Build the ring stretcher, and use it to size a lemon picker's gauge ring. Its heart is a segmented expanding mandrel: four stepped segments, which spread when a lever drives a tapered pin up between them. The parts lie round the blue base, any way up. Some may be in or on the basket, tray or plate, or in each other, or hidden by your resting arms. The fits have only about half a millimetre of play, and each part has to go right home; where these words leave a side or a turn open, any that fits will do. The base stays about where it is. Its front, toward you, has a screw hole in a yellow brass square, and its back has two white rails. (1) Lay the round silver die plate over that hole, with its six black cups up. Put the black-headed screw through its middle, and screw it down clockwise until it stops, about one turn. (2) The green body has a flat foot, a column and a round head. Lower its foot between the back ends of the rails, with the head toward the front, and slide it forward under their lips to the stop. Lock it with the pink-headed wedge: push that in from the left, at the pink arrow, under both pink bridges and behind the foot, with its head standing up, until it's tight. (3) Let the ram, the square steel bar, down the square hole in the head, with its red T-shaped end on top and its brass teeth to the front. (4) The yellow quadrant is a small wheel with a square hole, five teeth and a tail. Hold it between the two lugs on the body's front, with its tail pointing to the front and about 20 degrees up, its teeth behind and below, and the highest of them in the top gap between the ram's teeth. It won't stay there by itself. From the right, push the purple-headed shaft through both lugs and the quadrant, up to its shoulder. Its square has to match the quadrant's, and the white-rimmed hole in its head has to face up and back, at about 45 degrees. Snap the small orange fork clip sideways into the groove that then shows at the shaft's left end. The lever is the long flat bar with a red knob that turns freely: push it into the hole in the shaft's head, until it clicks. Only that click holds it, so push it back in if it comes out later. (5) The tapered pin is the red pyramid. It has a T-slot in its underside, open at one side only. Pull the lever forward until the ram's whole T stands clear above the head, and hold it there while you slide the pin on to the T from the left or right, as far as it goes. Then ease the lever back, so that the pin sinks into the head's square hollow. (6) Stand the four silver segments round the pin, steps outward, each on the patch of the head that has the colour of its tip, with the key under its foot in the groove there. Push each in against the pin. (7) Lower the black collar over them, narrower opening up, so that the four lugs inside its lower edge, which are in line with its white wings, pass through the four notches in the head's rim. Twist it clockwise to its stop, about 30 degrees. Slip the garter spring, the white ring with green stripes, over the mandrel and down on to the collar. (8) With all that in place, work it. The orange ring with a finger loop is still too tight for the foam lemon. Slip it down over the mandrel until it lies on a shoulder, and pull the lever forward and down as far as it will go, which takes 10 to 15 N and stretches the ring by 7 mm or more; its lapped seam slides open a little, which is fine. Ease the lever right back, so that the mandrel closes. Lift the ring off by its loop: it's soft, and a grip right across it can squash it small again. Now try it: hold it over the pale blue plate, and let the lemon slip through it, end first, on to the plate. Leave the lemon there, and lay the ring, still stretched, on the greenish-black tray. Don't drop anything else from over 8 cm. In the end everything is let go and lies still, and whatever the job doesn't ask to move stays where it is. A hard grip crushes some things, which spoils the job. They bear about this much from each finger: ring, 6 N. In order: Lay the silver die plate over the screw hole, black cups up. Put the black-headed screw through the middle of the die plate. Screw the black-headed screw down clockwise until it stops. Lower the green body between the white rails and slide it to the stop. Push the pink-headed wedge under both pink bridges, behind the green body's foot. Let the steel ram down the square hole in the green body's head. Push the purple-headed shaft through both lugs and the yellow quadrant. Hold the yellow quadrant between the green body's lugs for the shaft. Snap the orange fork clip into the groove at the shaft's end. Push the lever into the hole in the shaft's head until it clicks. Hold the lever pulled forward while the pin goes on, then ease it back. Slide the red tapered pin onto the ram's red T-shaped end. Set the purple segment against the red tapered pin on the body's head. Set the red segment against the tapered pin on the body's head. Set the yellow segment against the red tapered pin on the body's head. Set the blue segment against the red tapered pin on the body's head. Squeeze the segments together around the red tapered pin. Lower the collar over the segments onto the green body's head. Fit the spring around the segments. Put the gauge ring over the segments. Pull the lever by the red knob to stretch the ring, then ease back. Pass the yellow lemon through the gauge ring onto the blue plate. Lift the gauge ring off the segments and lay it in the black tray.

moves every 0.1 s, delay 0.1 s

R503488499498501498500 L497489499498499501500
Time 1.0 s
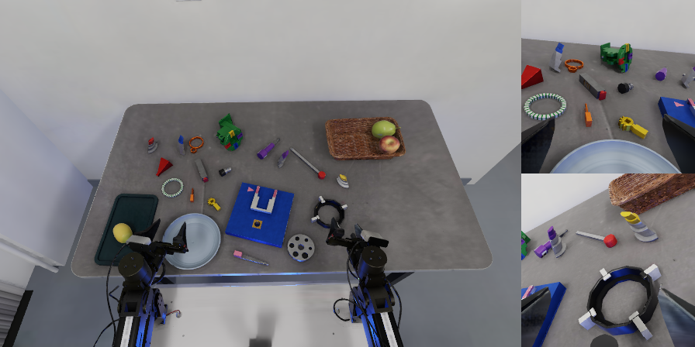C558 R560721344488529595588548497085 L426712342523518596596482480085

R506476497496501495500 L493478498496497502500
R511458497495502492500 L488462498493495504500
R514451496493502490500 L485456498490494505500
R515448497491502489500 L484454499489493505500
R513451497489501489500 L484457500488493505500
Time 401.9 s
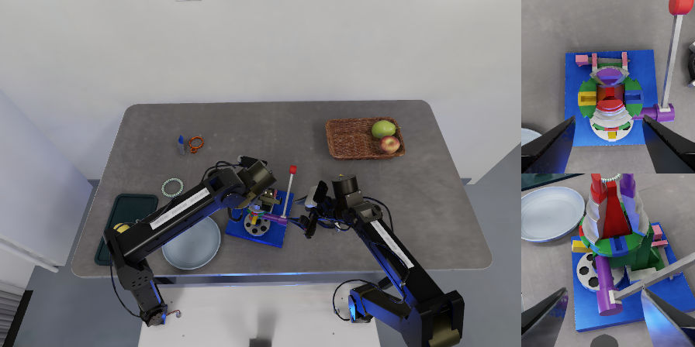C558 R518703345426560529544511589054 L489686351512586549596501474053

R523505502487519495494
R523504502487519495500
R522505503487519495500
R520506509488519495500
R518508514488519495500
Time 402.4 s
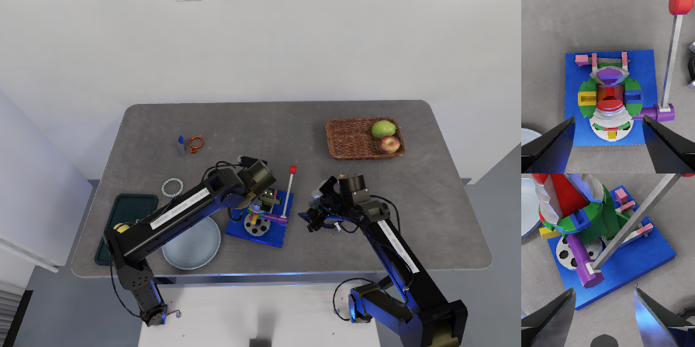C558 R528705347439571536567522571046 L489686351512586549596501474053

R517509518489520495500
R516509519490520495500
R517509520490521495500
R517509520490521495500
R518509519491521495500
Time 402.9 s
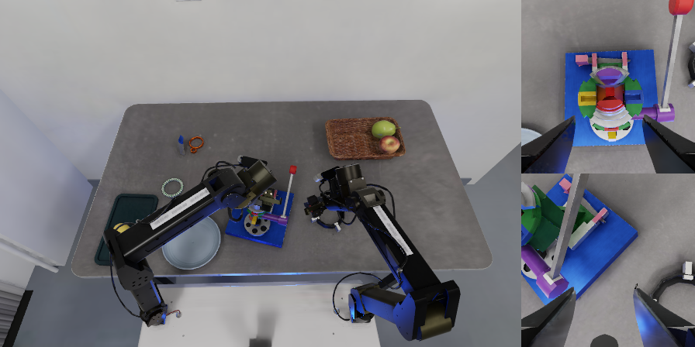C558 R534708355456581539586525545046 L489686351512586549596501474053

R518509519492521495500
R519509519493522494500
R519509519493522494500
R520508518494522494500
R519508517495522495500
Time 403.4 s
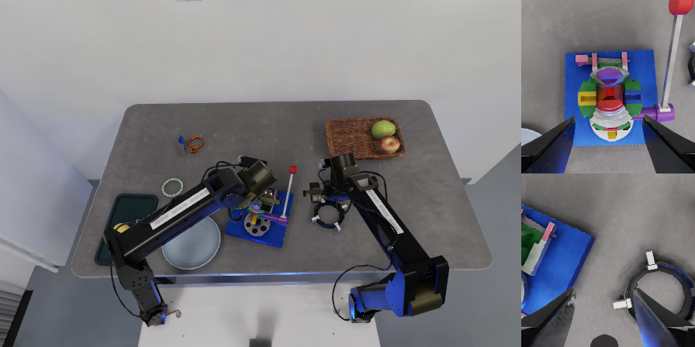C558 R541711364475588540597522513046 L489686351512586549596501474053

R520508517495523494500
R521509517496523494500
R522509516497523494500
R522508516497523494500
R522508517498523493500
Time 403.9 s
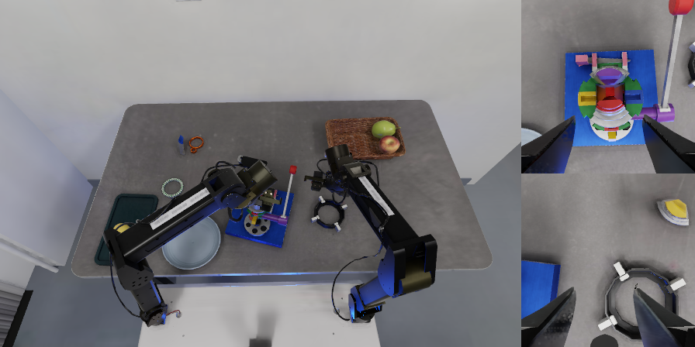C558 R548714372494592539597514481046 L489686351512586549596501474053

R522508516498523493500
R522508515499523492500
R523507514500523492500
R522507513501522492500
R520506511501519493500
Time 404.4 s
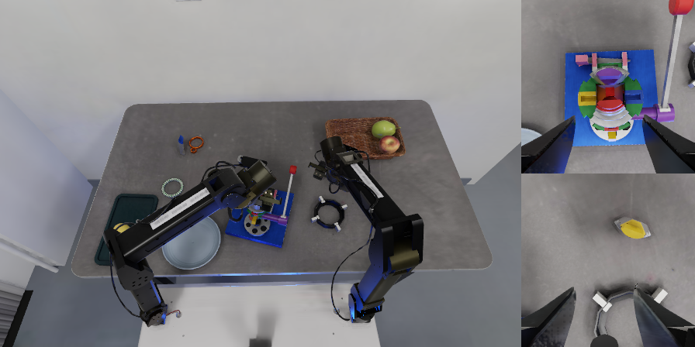C558 R555717380515592537587506451046 L489686351512586549596501474053

R517505508501515494500
R515504506501513494500
R514504505501511494500
R513504504501510495500
R512503504501510495500
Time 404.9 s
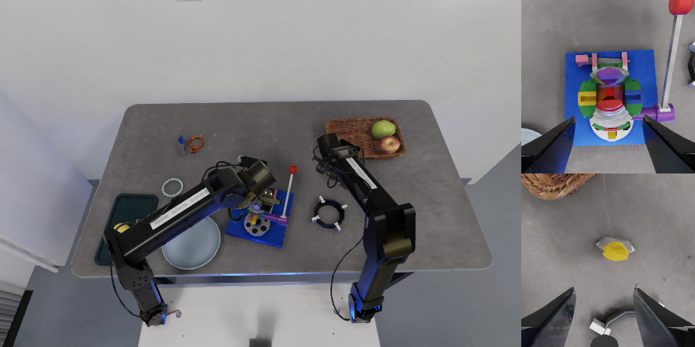C558 R560719385527589535576502435046 L489686351512586549596501474053

R512503504501509495500
R511503503500508495500
R511503502500508495500
R509503500500506496500
R508502499499503497500
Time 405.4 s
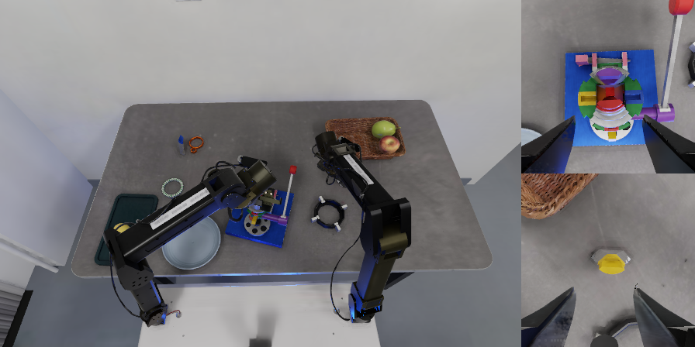C558 R562720387534588534569502428046 L489686351512586549596501474053

R506502498499502497500
R506502498499502497500
R505502498499502497500
R505502498499502497500
R506502498499501497500
R506502498499501497500
R505502498499501497500
R505502499499501497500
R505502499499501497500
R505501499499501497500
R505501499499501497500
R505502499499501497500
R505502498499501497500
R505502498499501497500
R505502498499501497500
R505502499499501497500
R505502499499501497500
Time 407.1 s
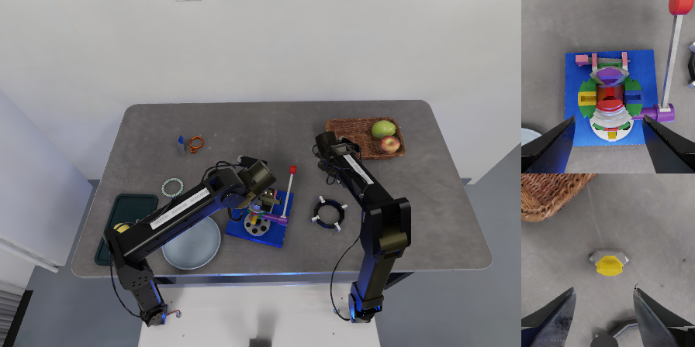C558 R562720387534588534568502427046 L489686351512586549596501474053

R504502499
R504502499
R504501499
R503501499
R502501499
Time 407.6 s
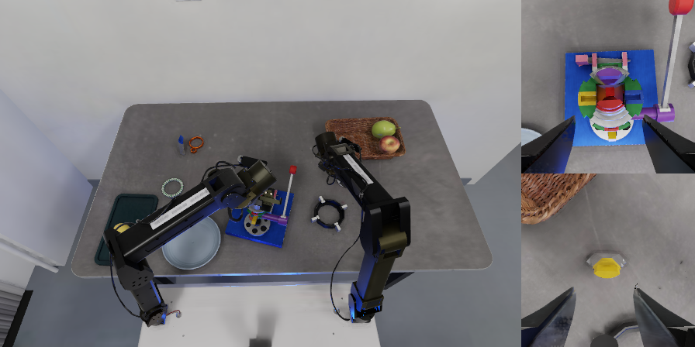C558 R563720387536587534568500427046 L489686351512586549596501474053

R502501499
R505507501
R508514503
R510519506500501499500
R509520508
R508519509
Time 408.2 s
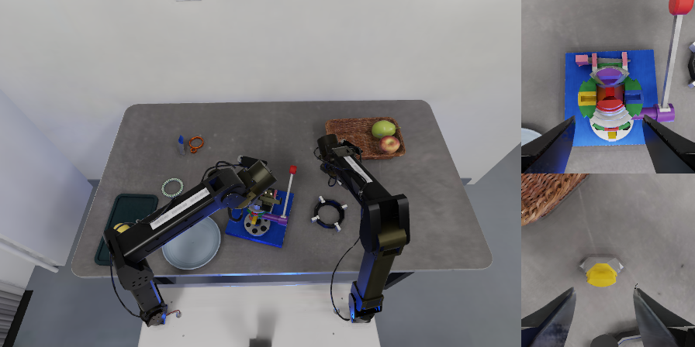C558 R566725388537587533567499426046 L489686351512586549596501474053

R508517509
R506513507
R504510505
R501506503
R500503502
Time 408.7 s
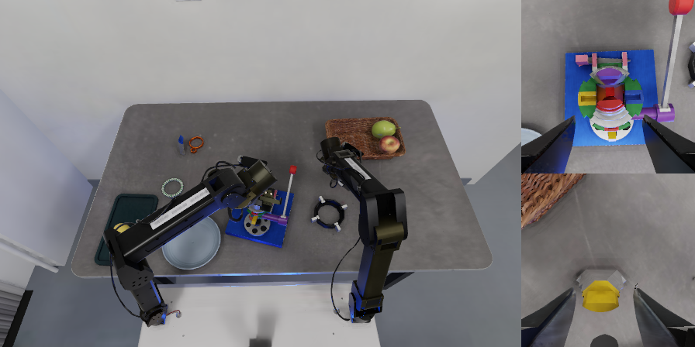C558 R569731391538587533567499426046 L489686351512586549596501474053

R499502501500500500460
R499502500500500501460
R499501500500500501468
R499501500500500501471
R499501500500500501471
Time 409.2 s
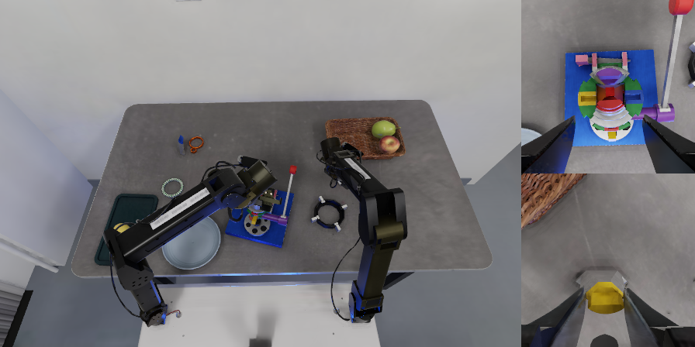C558 R569732391538586533567499426030 L489686351512586549596501474053

R499501500500500501471
R499494500
R499487500
R500477499500500500472
R500469500500500500472
R500473500501500500472
R500482498
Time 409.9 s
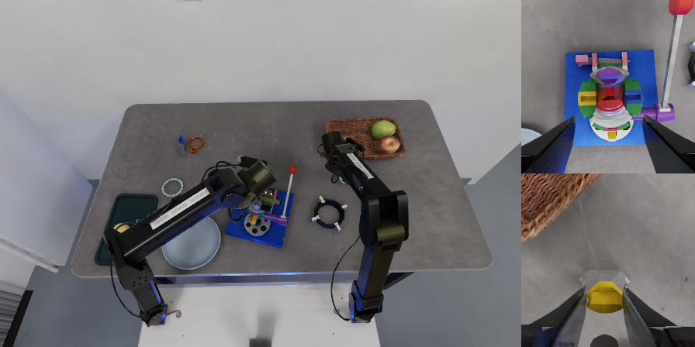C558 R569724391537587533567499426028 L489686351512586549596501474053

R501492498
R500495500
R500495501
R500495501
R500496501
R500496501
R500496501
R500496501
R500496501
R500497501
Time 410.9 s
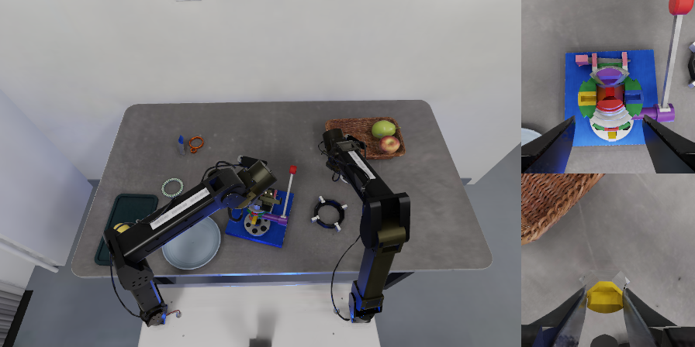C558 R569722391537587532567499426028 L489686351512586549596501474053

R500498501
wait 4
R490493504502501502490 L491492499501503499500
R480488508503502504490 L483483498502507498500
R471485508504503507490 L476475495503511497500
R468487505503504508490 L475474493504513497500
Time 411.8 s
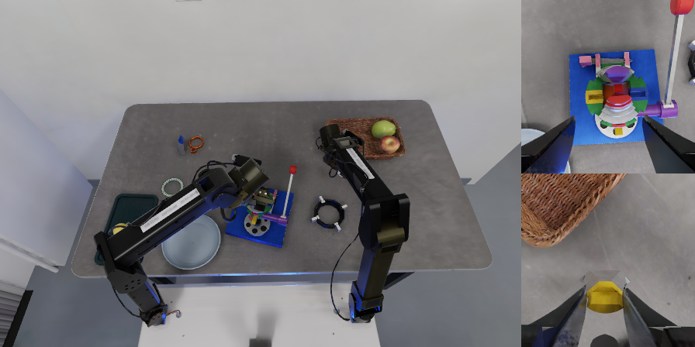C558 R564717393535586537567505426028 L485682351516585550595500469053

R468488504503504508490 L476477492504514498500
R468488503503505509490 L478479491504514498500
R467488501502505509490 L478481490505514499500
R467488500501504509490 L478482489506514499500
R467487498501504509490 L483490493505514501500
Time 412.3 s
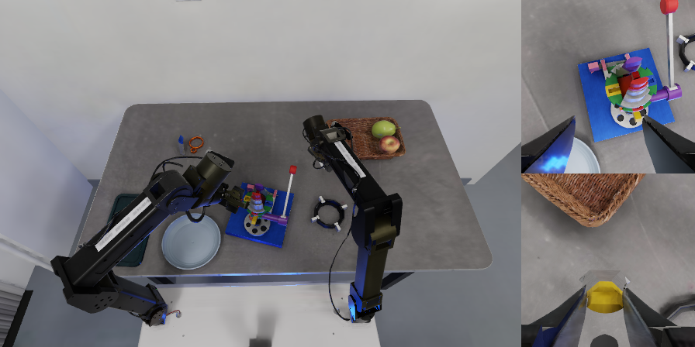C558 R548708396525587542561519423028 L473672347528581551588501452053

R467487496501505509490 L488498496503514502500
R467488495501505509490 L491504499502514503500
R467488493500504509490 L494509501502515503500
R467488492500504510490 L496512504502515503500
R468489491500504510490 L498514506501515504500
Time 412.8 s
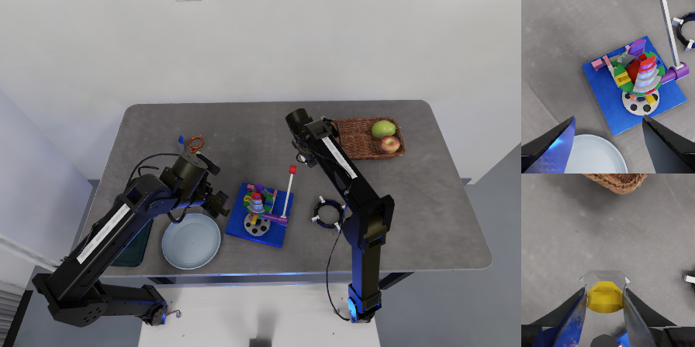C558 R532699395515588545554531422028 L466673346533581549577507436053

R468489489499505510490 L497514506501515503500
R468489487499505509490 L497515505501516503500
R469490486498504509490 L497515505502516502500
R467494485498504510490 L496514505503517501500
R466499485497505511490 L495514505503517501500
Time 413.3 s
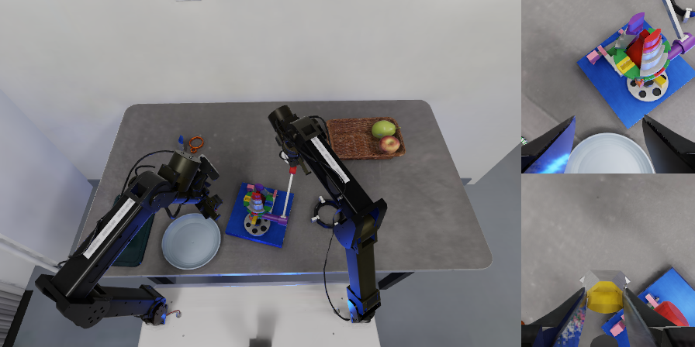C558 R517690390504588547544541420028 L462681349536584541561512422053

R467502486497504510490 L496512504503516500500
R468507486497504510490 L496512503503516500500
R467512486497505510490 L496512503504516499500
R464513486497505510490 L495512503504516499500
R464510485498505511490 L495511502505516498500
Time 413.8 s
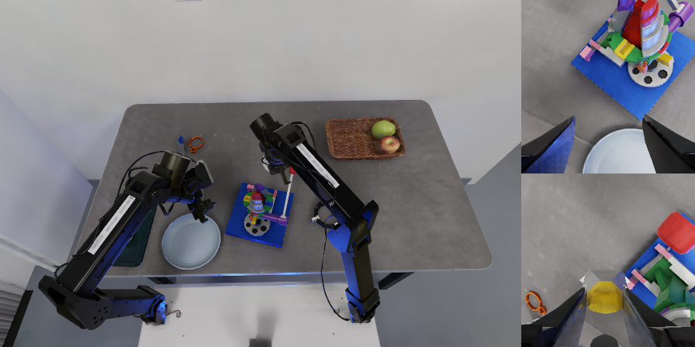C558 R502692383493589544533544416028 L458689352542584535542516411053

R465512484497505511490 L495511502506516497500
R466512484496504511490 L495510502506516497500
R466510482496504511490 L495509502506516497500
R467511480496504511490 L494509501507516496500
R468511479496504511490 L494510500507515496500
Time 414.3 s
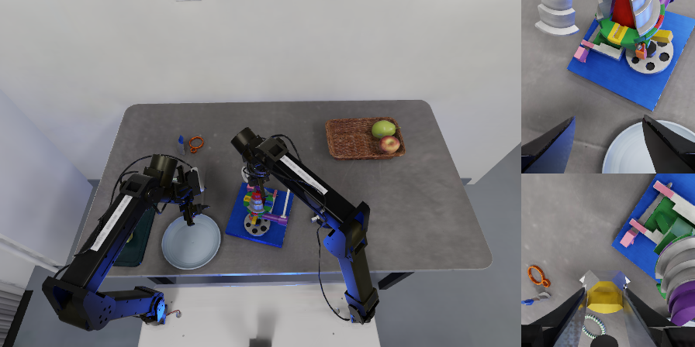C558 R486696375482589542521545413028 L453696353549581531523522405053

R468510479495504511490 L495508500508514496500
R468510477495504510490 L495506499509514496500
R470510476494504510490 L495505499508513495500
R481507485496503507490 L499502499506509496500
R485505488496503506490 L502499498504506496500
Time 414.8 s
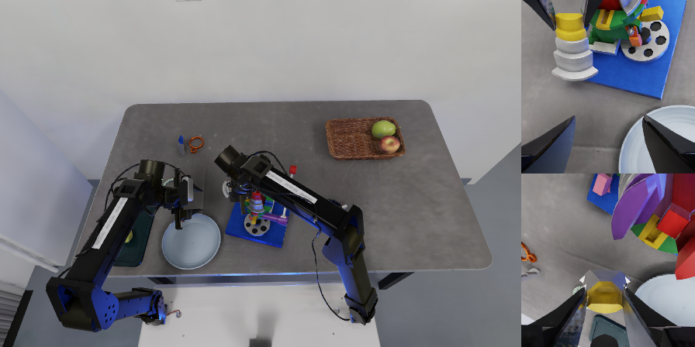C558 R472701365472588537511541410028 L449701354557577530507532405053

R486505487496503505490 L503498498502504497500
R484507484496502505490 L502498498502503497500
R486507485496501505490 L502499498501503497500
R489505489496501504490 L502499498501503497500
R492503492497501503490 L502498497501503497500
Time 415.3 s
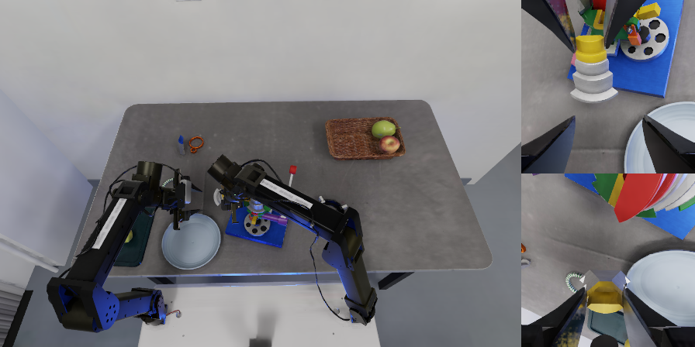C558 R467703359467588535505538408028 L448701354559575530504535406053

R493503493498501502490 L503499497501502497500
R493504493498501502490 L503498497500502497500
R494505493497501502490 L504497498500502497500
R495505493497501502490 L503497498
R494504492497500503490 L503497498
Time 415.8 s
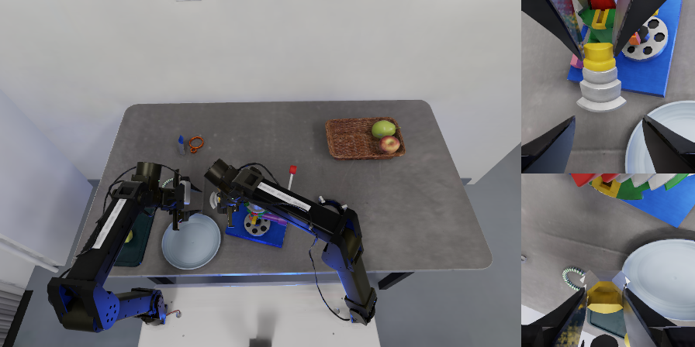C558 R464703357465588534502537407028 L448702354559575530503535407053

R495503494498500502490 L503497498
R497502496 L504497497
R498502498 L504497497
R499502498 L503497498
R499502499 L502498498
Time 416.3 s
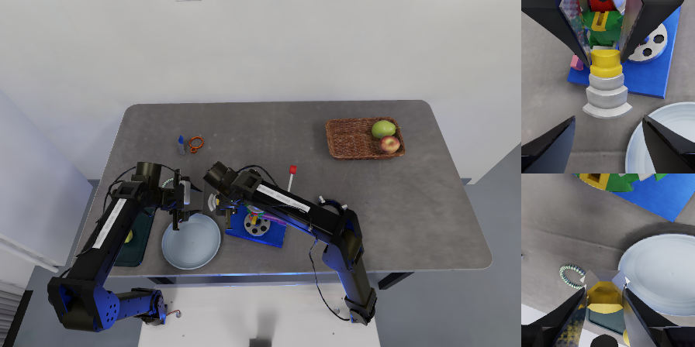C558 R463704355464587533501536407028 L448702354560574530502535407053

R499502498 L502498498
R499502498 L502498498
R499502499 L502498498
R499502499 L502498498
R499502498 L502498498
R499502498498500500474
R499502498499500500474
R499502498499500500474
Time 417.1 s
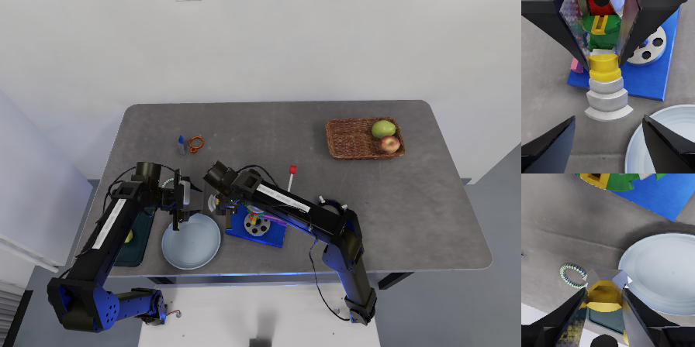C558 R463703356464587533501536407027 L449701353561573529502535407053

R500504498
R500503499
R500503499
R500502499
R500502499
R499502499
R500502499
R500502499
R499502499
R500502499
R500502499
R500502499
R499502499
R499502499 L502505503499499500500
R500502499 L505509505498499499500
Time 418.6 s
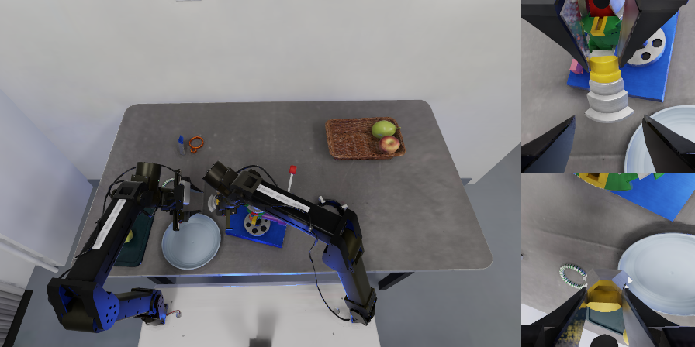C558 R463704355464587533501536407027 L449701353562573529502535406053

R499502499 L507515508497499498500
R500502499 L508517509497499498500
R500502499 L506511507
R499502499 L506508506
R499502499 L507509505
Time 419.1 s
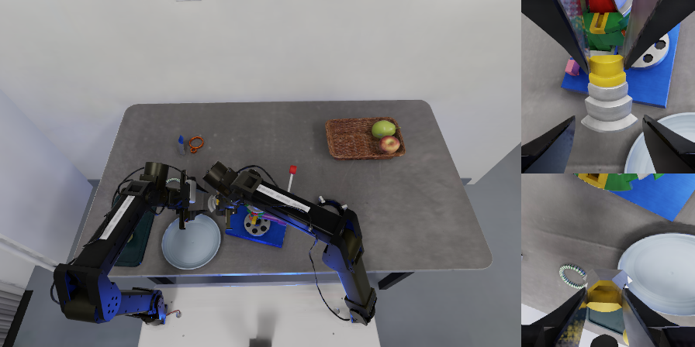C558 R463704355464587533501536407027 L452706356563573527503532405053

R499502499 L506510504
R500502499 L504508504
R500502499 L503508505
R499502499 L503509505
L503508504
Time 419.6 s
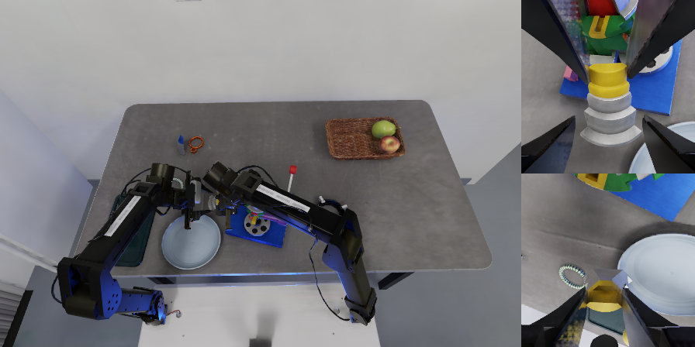C558 R463704355464587533501536407027 L455709357564572526503532405053

L503507504
L502507504
L500506503
L499504503
L499503502500499501460
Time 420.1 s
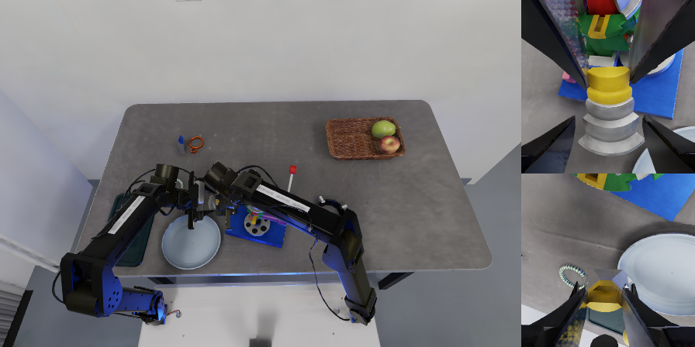C558 R463704355464587533501535406027 L457711358564572526503532405053

L498503502500499501460
L498503502500499501460
L498503502500499501460
L498503502500499501460
L498503502
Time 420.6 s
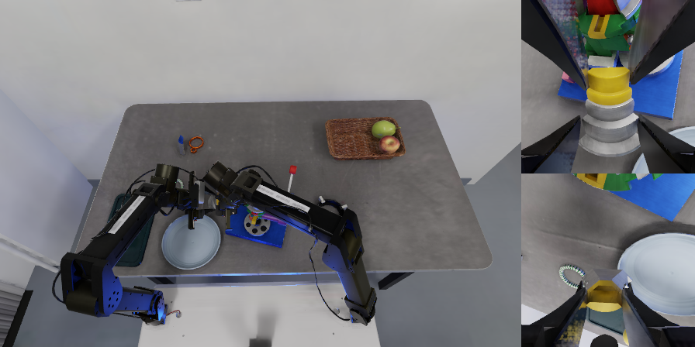C558 R463704355464587533501535406027 L457711358564572526503532405044

L498502502
L499502502
L499501502
L498501502
L498501502
L498501502
L499501501
L499501502
L498501502
L498501501
L498501501
L498501501
L499501501
L498501501
L498501501
L499501501
L498501501
L498501501
L499501501
L498501501
L498501501
L499501501
L499501501
L498501501
R500500500499500500514 L499501501
R500500500499500500512 L499501501
R500500500500500500510 L499501501
R503503501 L502498500
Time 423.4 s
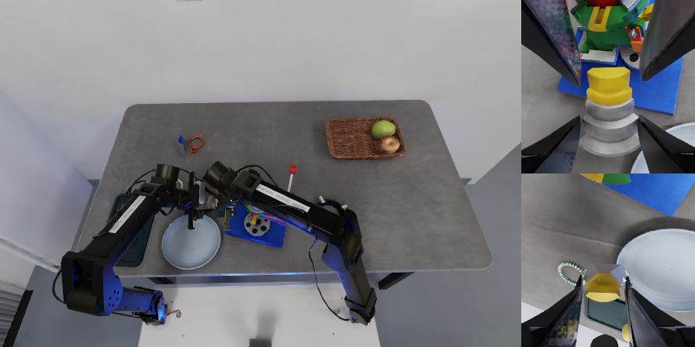C558 R462703355463587532501534406037 L456712358562574527504532405044

R503503501 L502498499
R503502502 L502498499
R505497501 L502498499
R507493499 L502498499
R510486496 L502498499
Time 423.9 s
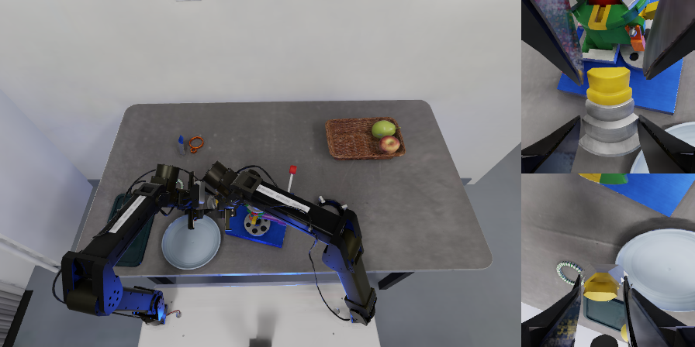C558 R462703354463587531502534406038 L456713358562574527504532405044

R512481494 L502497499
R513481494 L503497499
R513483494 L503497499
R511490496 L502497499
R508495498 L502497500
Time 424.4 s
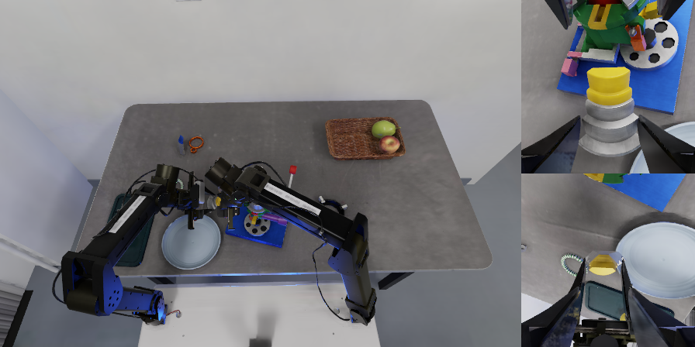C558 R466694351462587532502535406038 L456713358562574527504532405044

R506500501 L503497499
R505501502 L503497499
R504501502 L503497499
R504501502 L503497499
R504502503 L503497499
